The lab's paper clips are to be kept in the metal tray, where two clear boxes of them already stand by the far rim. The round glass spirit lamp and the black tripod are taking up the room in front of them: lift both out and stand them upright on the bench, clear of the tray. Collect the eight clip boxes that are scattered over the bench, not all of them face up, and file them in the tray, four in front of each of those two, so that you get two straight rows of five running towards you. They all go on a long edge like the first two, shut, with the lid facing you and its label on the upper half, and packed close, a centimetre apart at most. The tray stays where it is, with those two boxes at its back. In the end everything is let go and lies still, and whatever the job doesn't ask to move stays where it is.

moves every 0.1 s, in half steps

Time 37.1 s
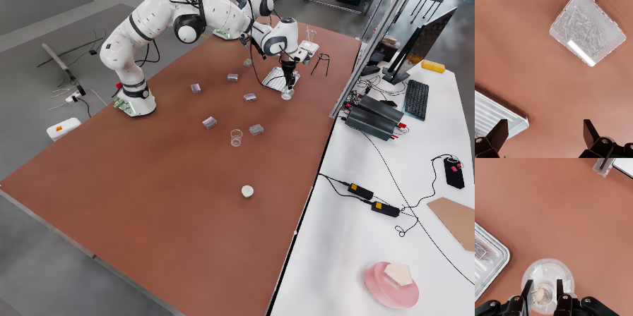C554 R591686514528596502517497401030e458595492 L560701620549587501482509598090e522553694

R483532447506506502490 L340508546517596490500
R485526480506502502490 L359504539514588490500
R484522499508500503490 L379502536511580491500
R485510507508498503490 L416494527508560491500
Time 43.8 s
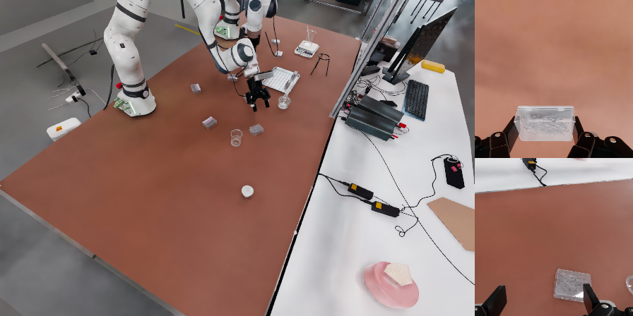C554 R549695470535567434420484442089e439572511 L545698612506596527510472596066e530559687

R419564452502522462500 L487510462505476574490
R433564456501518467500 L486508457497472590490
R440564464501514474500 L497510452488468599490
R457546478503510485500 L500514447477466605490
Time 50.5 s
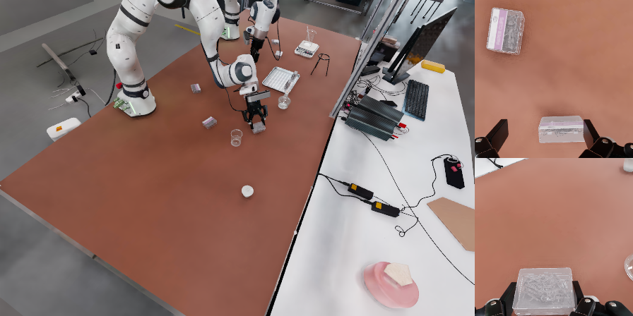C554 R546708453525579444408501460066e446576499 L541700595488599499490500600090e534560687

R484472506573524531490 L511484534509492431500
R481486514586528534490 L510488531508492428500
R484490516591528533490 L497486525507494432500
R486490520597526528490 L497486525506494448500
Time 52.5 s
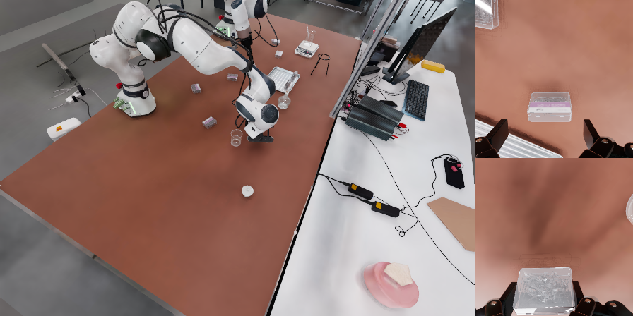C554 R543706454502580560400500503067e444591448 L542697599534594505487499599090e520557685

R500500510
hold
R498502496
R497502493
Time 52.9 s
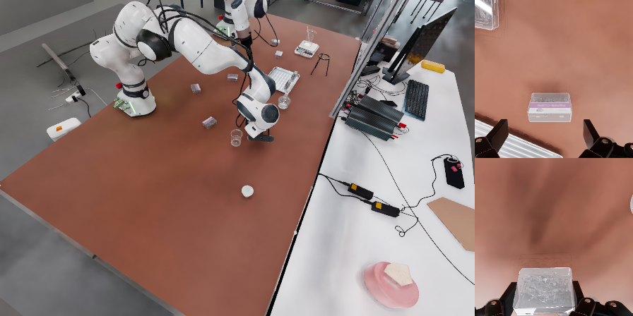C554 R544706456502579561400500503067e445591449 L541697599534594505487500599090e520557685

R498502496
R499500497
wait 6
R498506499 L503514499
R497512501 L506526502
R499520502 L511542505
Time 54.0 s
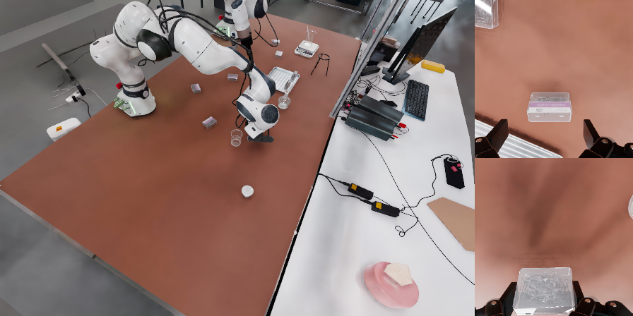C554 R543706455502580560400500503067e445591449 L542698599534594505487499599090e520557685

R499530502 L515556506
R502530501 L515554503
R503528499 L512548501
R507518497 L507534497
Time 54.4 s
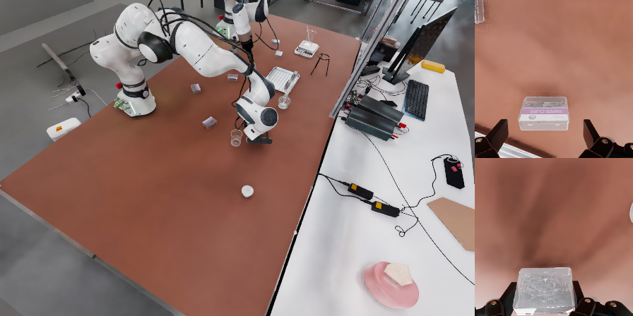C554 R542710455500579561400498503067e446593448 L543703601533594506486498599090e523559682

R509512497 L505522493
R511508495 L504514491
R509508497 L504510491
R509508497497500498523 L505510493
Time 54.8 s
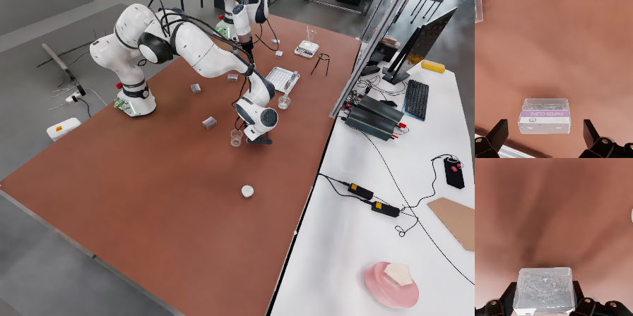C554 R542710455501579561400499503067e446593448 L544705601533594505487499599090e523560681

R509508497497500498523 L502508497
R505502496497500498523 L502512497
R499494497498500499516 L504516498
R492480497498500499507 L504520498
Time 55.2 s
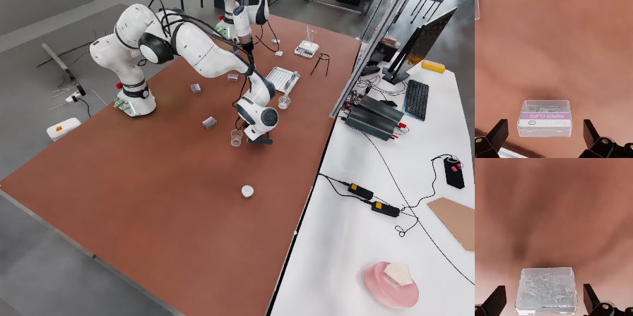C554 R543710455501579561400499503090e446594449 L544706601533594505487500599090e524560681

R487466498 L507522497
R486454493490500500500 L505520496
R483446489481500499500 L505516496
R486450500454500503500 L502508494498500499460
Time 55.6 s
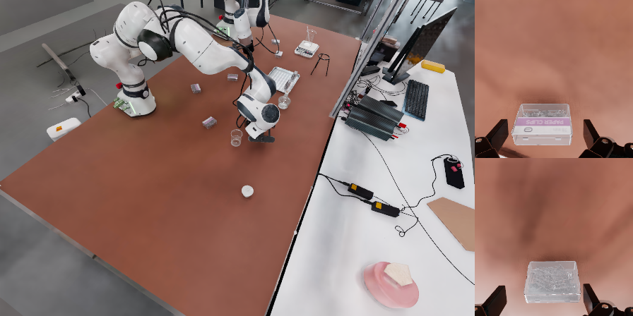C554 R545706454503582558400502503089e445590451 L545710601533594505487500599088e525562679

R488460514431500506500 L500502493498500499460
R484474528409502508500 L500486493499500497460
R477480537401502507500 L499474494501500498460
R467484533399502506500 L515450493501504498460
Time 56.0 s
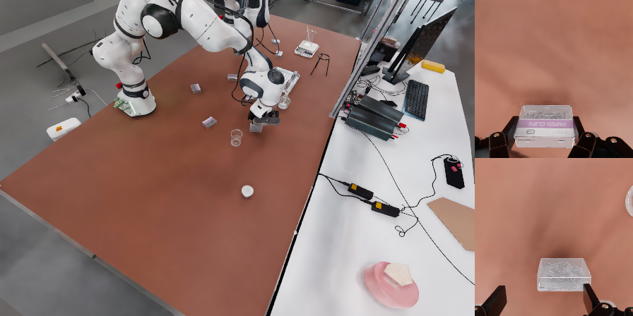C554 R548704457501598519400501501089e446580467 L546710600533594504487501599068e526562679

R460486523400504504500 L528428495502508501460
R460488512401504503500 L567410490505518503460
R466490508401504500500 L603402488507528507490
R473492508402504498500 L633412487507536507490
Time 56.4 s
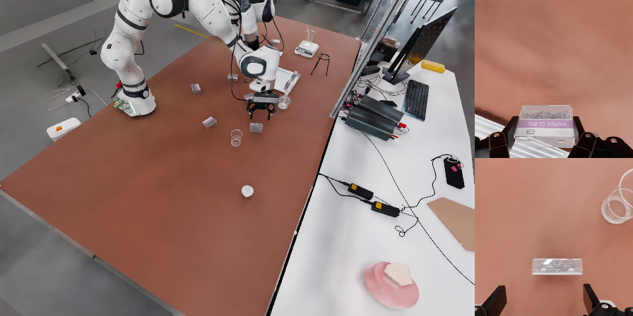C554 R546702461499595468400499501089e446576490 L555701597532595501496500600068e527560683

R477492509402504498500 L644430484506540509490
R481496504411504500500 L642446481504546508490
R489500498418502500500 L633458475503548507490
R501500488438502499500 L632464467501552506490
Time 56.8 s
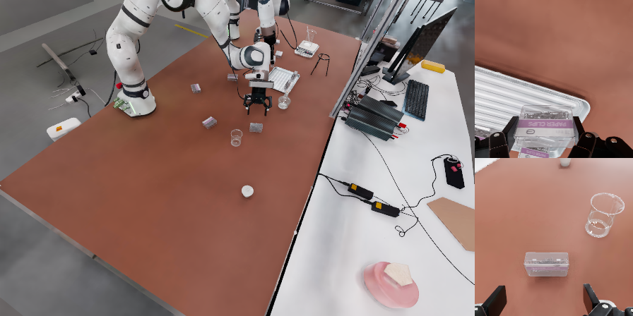C554 R543701466498576435400499501089e447580507 L577693595531595497514499599068e532559688

R508500481452502499500 L633470458499554504490
R510498475470502499500 L625480455498550503490
R506496473482502498500 L621486454499546502490
R503496475489502498500 L593496457499536502490
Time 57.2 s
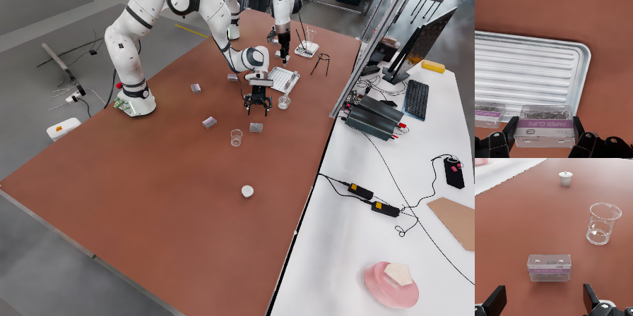C554 R544702466498563423400499502089e449586514 L600688591530595488539499592068e540562689

R499494480491502499500 L570502458499528502490
R497496483493502500500 L536504464498518503490
R495498487493502500500 L518504471499512504490
R495502489 L505500479499508504490
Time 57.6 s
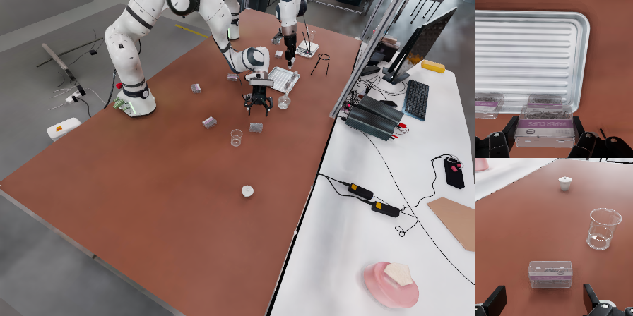C554 R544701464498561421400500502089e449587514 L607690587529595486546499589068e546566687

R496504495 L500496486501506503490
R498504499 L500494490
L499492494
L499492494
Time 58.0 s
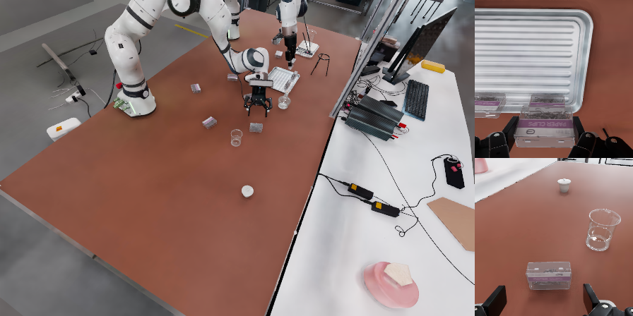C554 R544701463497560420400500503089e450587514 L607690586529595485547500589068e546566687

L499492494
L499494497
hold
hold
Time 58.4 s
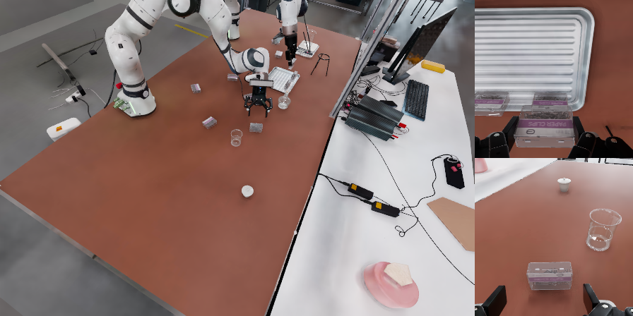C554 R544701463497560420400500503089e450587513 L607689585528595484548501588068e546566687

L499502504
L499502504
hold
hold
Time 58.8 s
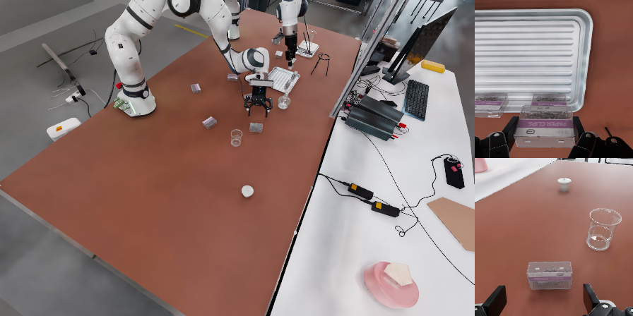C554 R544701463497560420400500503089e450587513 L607689585527595485548500588068e547567687

hold
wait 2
R497508491 L500508500
R495516482 L500516500
R493524471500502500500 L500538500
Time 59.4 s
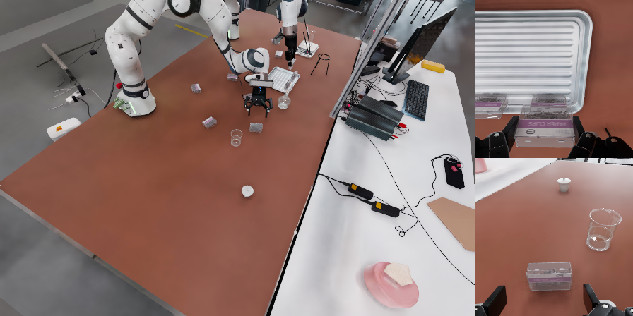C554 R544702463497560420400500504089e450587513 L607690586527595485548500588068e547567687

R492534463 L501556498
R494534467 L504574498
R496530473501500498500 L506584492
R500522486 L510578485495498497490
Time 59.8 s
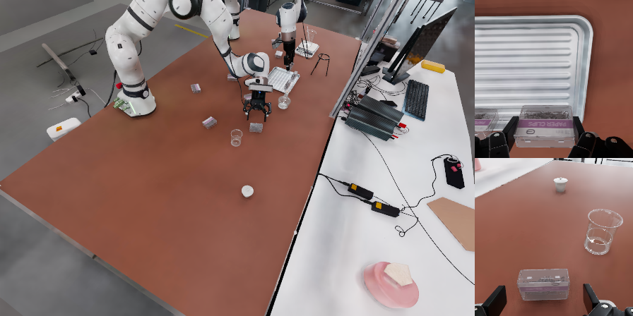C554 R542705458494560420400498505089e452589512 L606700587526596488548498587068e550571684

R505516493 L515568479493498495490
R506512499 L521548473493500495490
R506510499 L528534470493500495490
R506510499 L526520472493500495490
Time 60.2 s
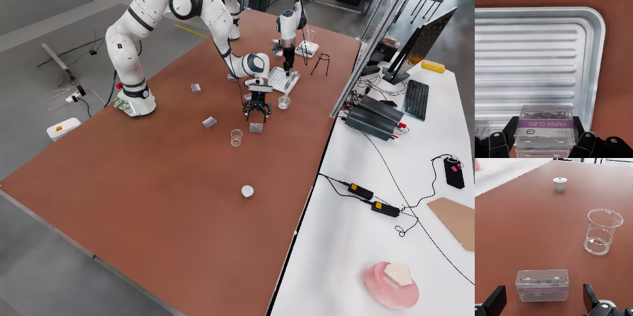C554 R542705458494560420400498505089e452589512 L608708586525596488548499588068e553576681

R506510499 L524514475493500495490
R503512492 L515508481495502494490
R500514486 L510504485495502494490
R500514483 L507502490495502494490
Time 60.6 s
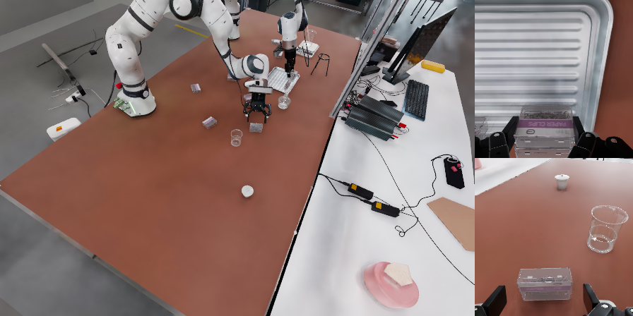C554 R543707457496560420400499505089e452590511 L610709584525596487548499588068e555578680

R498514482 L504502491496502495490
R499512484 L504502491496502495490
R499510487 L504502491496502495490
R498506492501500498460 L503502492495500497522
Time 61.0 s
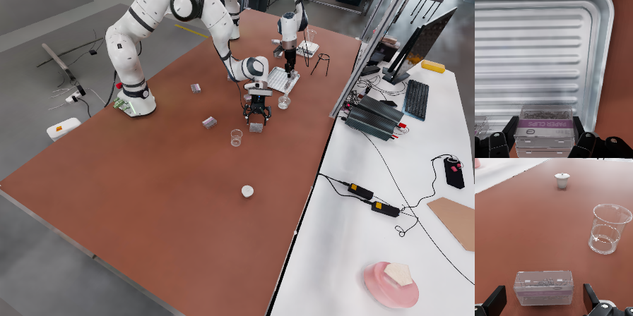C554 R542709455496560420400499505089e453591511 L611709584526596486549499587067e555578680

R499504494501500498460 L501502496497500498522
R499490497500500500460 L498492503498498499522
R499476497500500500460 L492484512498498499515
R505448513502496501460 L490466515500498500505
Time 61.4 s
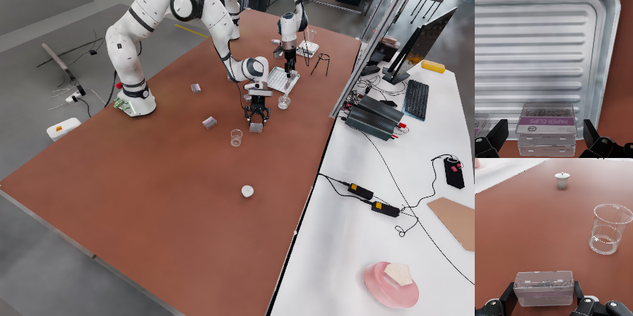C554 R543709454496560420400500505067e452590511 L611709583527595484549500587090e554578679

R511420530502492501460 L486448520
R524400575505478503460 L485426533503488502500
R531390614506466509490 L481412545504478505500
R534402645507456512490 L484412569508446513500
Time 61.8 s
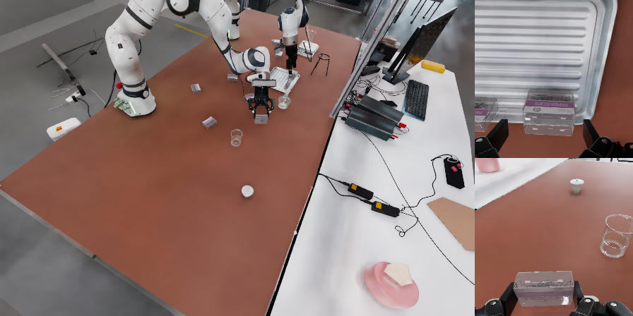C554 R549699461504561421400502497067e450586512 L611703582529594484546502589089e553575681

R534418659508452513490 L486418587512420518500
R533436658505452513490 L484434605514400522500
R536448653505450513490 L478448613514390522500
R543458650505450511490 L475460614514384519500
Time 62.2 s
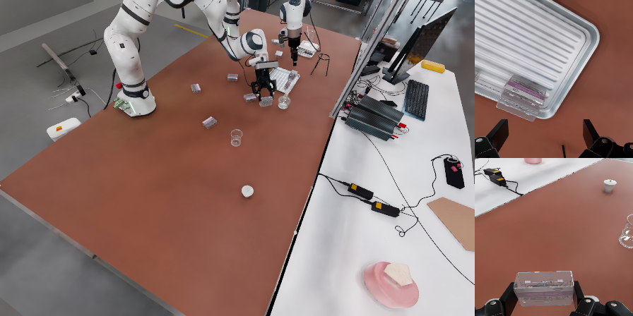C554 R557689489522565427405499470067e444580516 L612692595524597501495500600089e548569685

R549462648503450509490 L475466614515380517500
R555468649502450508490 L476472612516378516500
R560476650500450507490 L476476610519378515500
R561488651499450504490 L474482608520376514500
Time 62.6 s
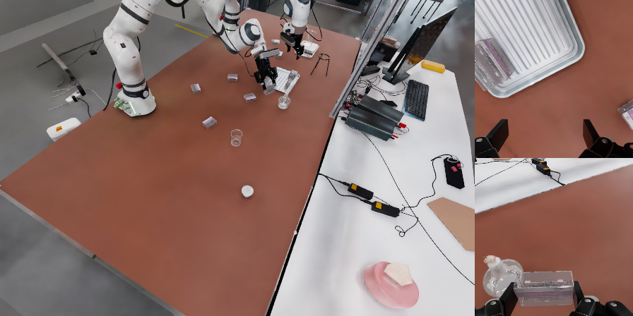C554 R564685512538567436415498448067e442580520 L612689611511598519438492578089e546567686

R565500653498450503490 L472488605523376513500
R569516654496450502490 L470496601525376513500
R571526655496452499490 L471504596528376512500
R578538655495452497490 L470518591531376514500
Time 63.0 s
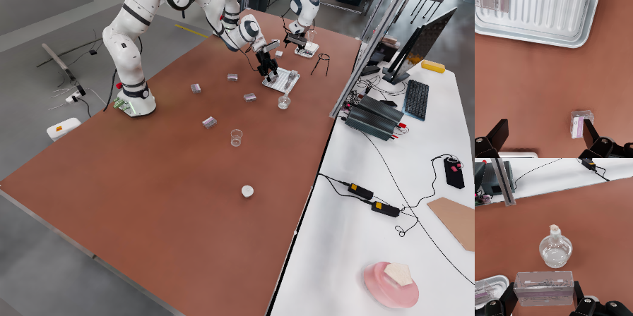C554 R572687535552568448430499429067e443585524 L612688627493595531404485523089e548568686

R582546656493452495490 L470530586534376514500
R585558638493456493490 L471540585538376516500
R585564624493462493490 L472544580540376515500
R577566589493470493490 L473546578544378518500
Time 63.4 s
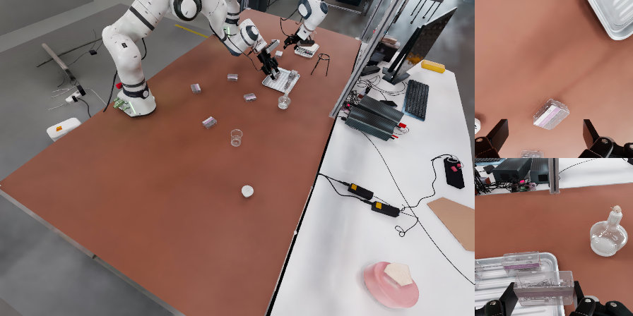C554 R580694553563566458444501417067e447596529 L610693640472589536407485466089e553573685

R570562565495478494490 L474546577547380520500
R556544538493484495490 L476544566544394520500
R547524520495490497490 L479540556541406521500
R539506510497492498490 L477532533530430520500
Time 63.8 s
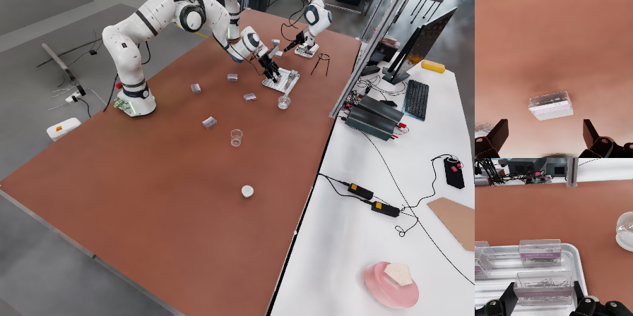C554 R585704560567564462450500413067e451608531 L610701655448579533442496418089e562582685

R529494508497494498490 L478522514519450518500
R522490507497494498490 L479508495509470516500
R516490509496494499490 L479494485501484513500
R513492509497494501490 L479486481498492511500
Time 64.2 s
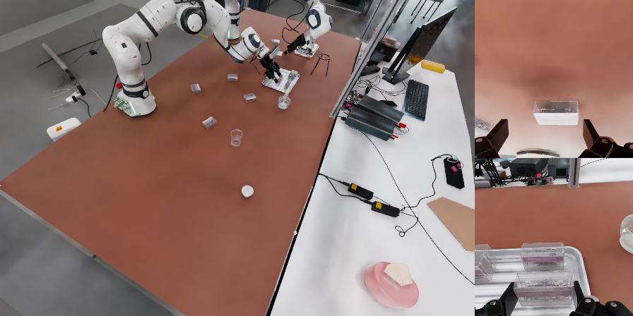C554 R588704560568563462451501413067e451610530 L610706659440574530460504409089e566587685

R513492509497494501490 L479484481495494511500
R511496505 L476484481495496511500
R508498503 L475484483494496513500
R504502501 L480488486495498511500
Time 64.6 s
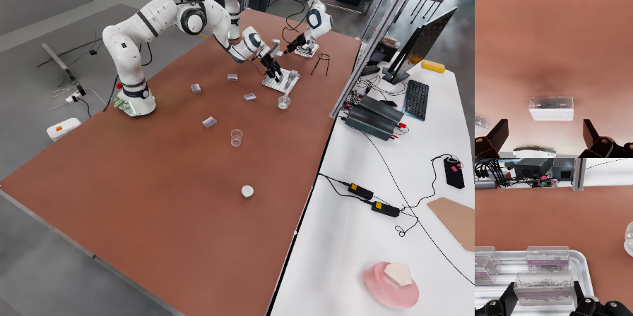C554 R589703561568563463453500412067e452611530 L608705657438573529461503408089e566587685

L487494491495498507500
L495498497
hold
hold
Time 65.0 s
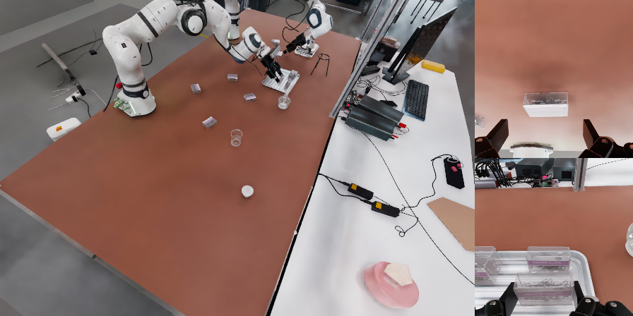C554 R589704561569563463453500412067e452612530 L607704656436572527462501407089e566587686

hold
hold
hold
hold
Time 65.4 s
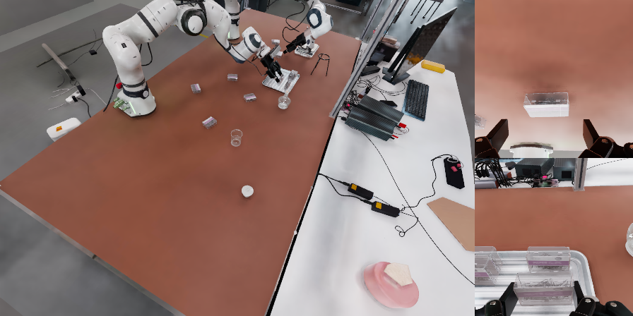C554 R589704561569563463453500412067e452612530 L607704656435572526462500407089e567587686

hold
hold
hold
R503502495 L492510504500498500500
R510506492498502499490 L484520509500494500500
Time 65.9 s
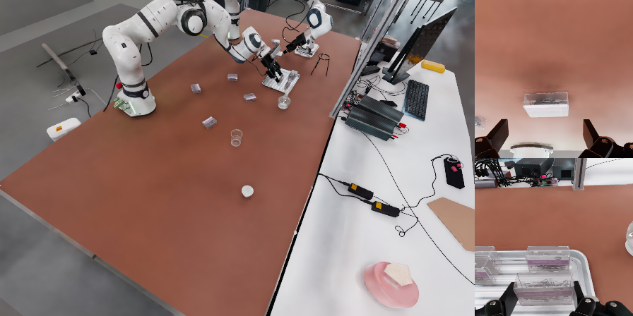C554 R589704561568563463453500412067e452612530 L607704656435571526462500407089e567587686

R522512486 L477530513500490500500
R532520481498504496490 L470540519500486500500
R538524480498504496490 L476538517499488497500
R539526478498504496490 L481532514501488496500
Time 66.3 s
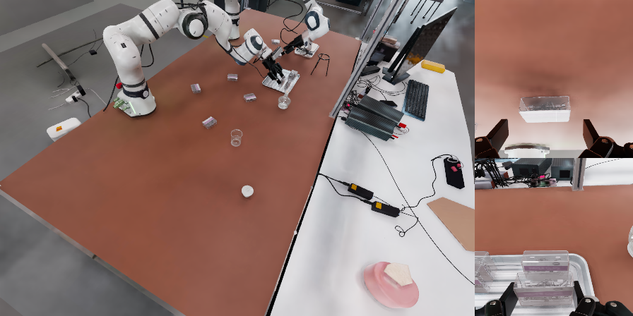C554 R593706558568563463452500412067e453616529 L603708658432570524466498406089e567588687

R532520485498504496490 L490520508502492494500
R527514489498504496490 L495510504502494494500
R516506494 L499506502502494494500
R509502497 L499506502503494492500
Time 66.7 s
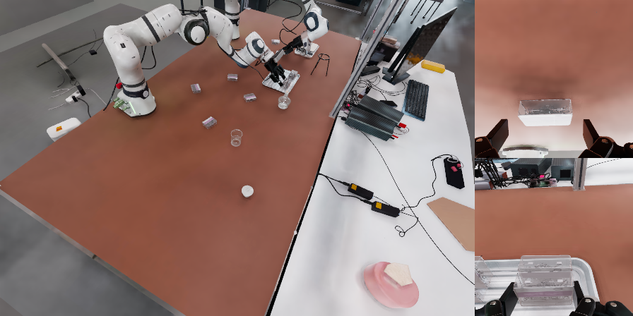C554 R596708557569562463452501412067e455621528 L602710659432570523467498406089e567588687

R505502496 L499506502503494492500
R503502495 L499506502503496492500
R502502494 L492506504502496494500
R502502494 L487508505
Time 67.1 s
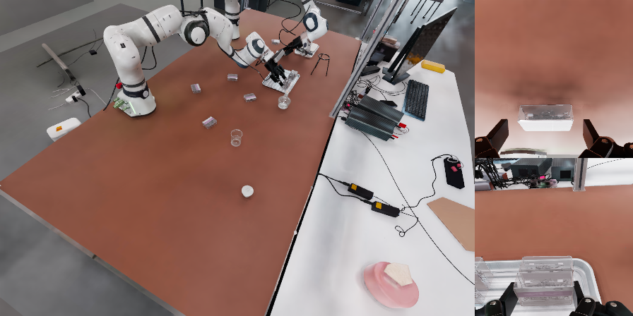C554 R596708557569562462452501413067e455623528 L602712659433571522468499405089e567587687

R501502496497504501522 L483508508
R499502497497502501522 L480510508
R489494498499500502522 L481508506
R479484495500500500516 L483506503
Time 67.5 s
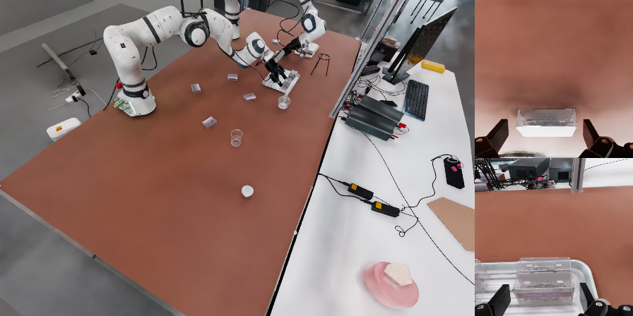C554 R597708556569561461451500413086e455623528 L600714660433571522469500405089e567587687

R477466499500500500507 L489500502501500498460
R474448499 L493496500499500497460
R463434494503504507500 L496482499499500497460
R450428485505508513500 L497470498499502497460
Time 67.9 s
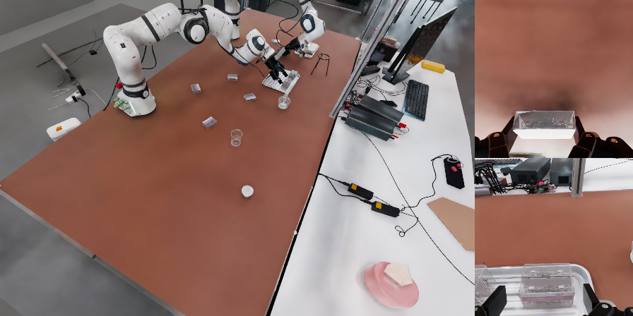C554 R596702557569561461450501413089e454619528 L599714660433571521469500405068e566586687

R428444463513520531500 L497450491506506492460
R410464448521528548500 L497432483511512483460
R391486433531532560500 L493426461527526460460
R381498426538532562500 L492428444539538439490
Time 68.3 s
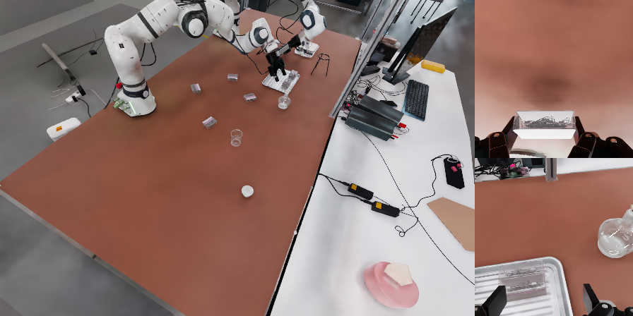C554 R589698551552575459439498420089e454610525 L600709657438574526467505406068e563582687

R374506421545530562500 L490444426540546421490
R367510421548530562500 L487460416535550410490
R363508423551528559500 L489472417520546407490
R361506427554528556500 L494480423508544406490
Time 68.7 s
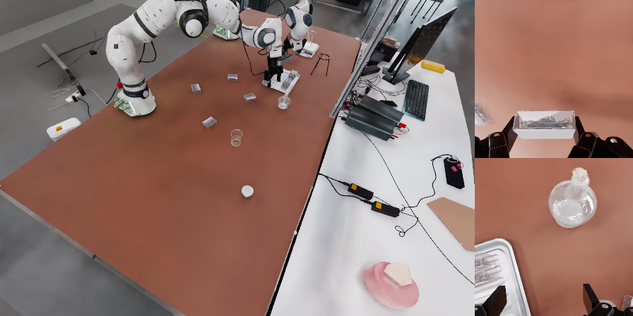C554 R573701537515596478426496432089e457599510 L598703640489585551455542421068e543572677

R359504430557528551500 L500482430492540412490
R359502430558530550500 L503480432482536417490
R356502431562532545500 L504476427469534425490
R358500432564534541500 L501474423460532431490
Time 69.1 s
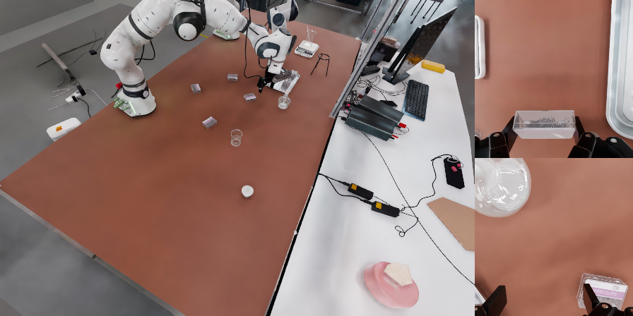C554 R558704526489599512417498444089e457593492 L598702626536584541462553425068e531566676

R366498437560532533500 L499474420451528444490
R373498445554532527500 L496474417445526453490
R394496464537524520500 L495472415440524464490
R411494481524518514500 L495472412437522472490
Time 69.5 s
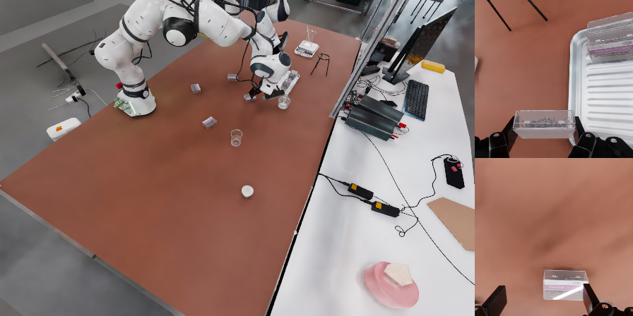C554 R547705516481588543410502457089e454589475 L597701612560579511462540416068e525562678

R433492498510510510500 L496478407436520483490
R447492510501506506500 L499482402435520492490
R458492512495502504500 L507494405443518498490
R463494508493502503500 L517506408450514502490
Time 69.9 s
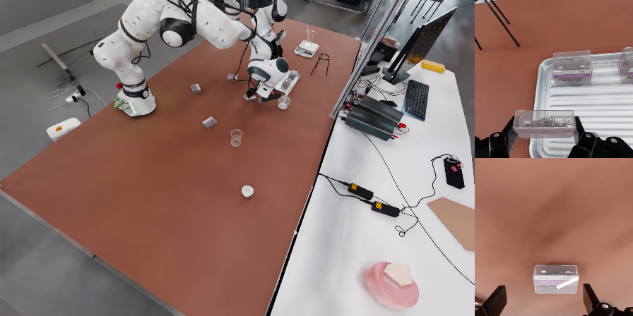C554 R543704517480585548409502459089e453588472 L595700600562575480455513412068e525562678

R464496502492502502500 L526518416463510501490
R468498497492502502500 L533530423473508501490
R466500496492502504500 L533532440484506501490
R465504498494502505500 L531530451490506500490
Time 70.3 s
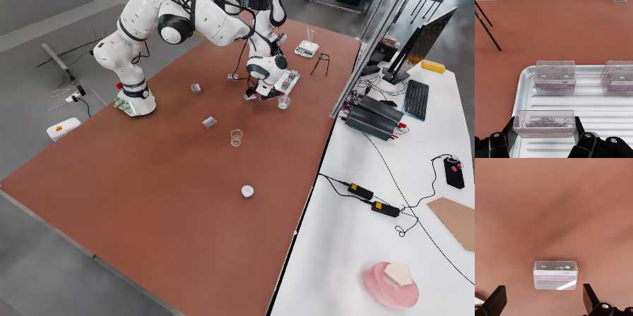C554 R543702517481586547409503459089e451585473 L597703594561573468453501412068e527566675

R470510499495504507500 L526518462496504499490
R478514500497502505500 L523508467497504498490
R487512501 L518500471
R496508502 L514496473
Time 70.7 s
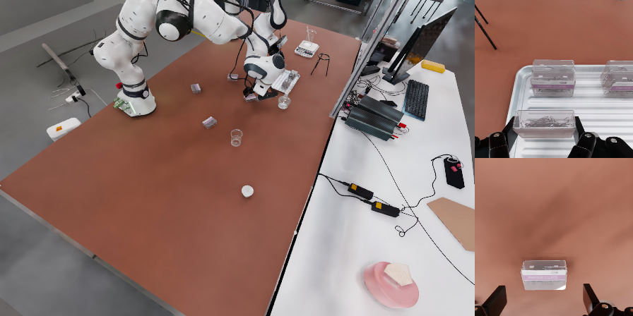C554 R539704517480587546409500460089e450583473 L598705592560573468452501412068e529568672

R503504502 L514496476
R506500502 L514496476
R506500502 L512498479
R506500502 L509502487
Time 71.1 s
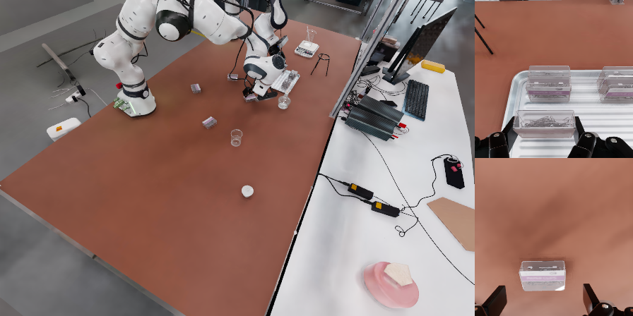C554 R538704517480587546408500460089e450583473 L599704590561572467452500412068e529568672

R506500502 L505504493
R506500502 L502502497
R506500502
R506500502
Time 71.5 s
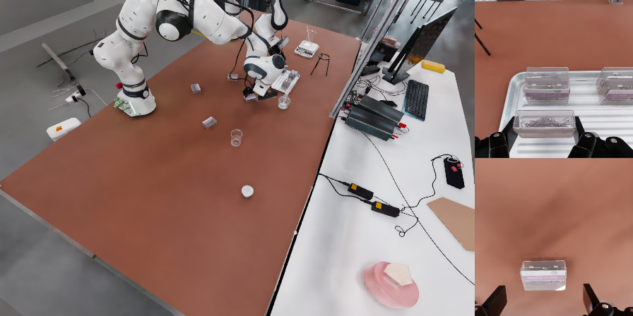C554 R539704517480587546408500460089e450583473 L600705589561572466451500413068e530569671

R504500501
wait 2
R500504500
R498504499
R500504500
hold
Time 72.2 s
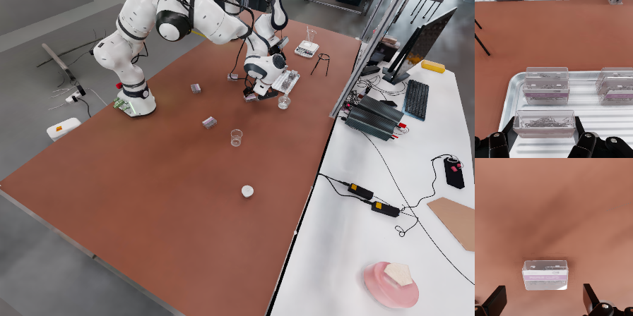C554 R539704517480587546408500460089e450583473 L600705589561572466451500413068e530569671

hold
hold
hold
hold
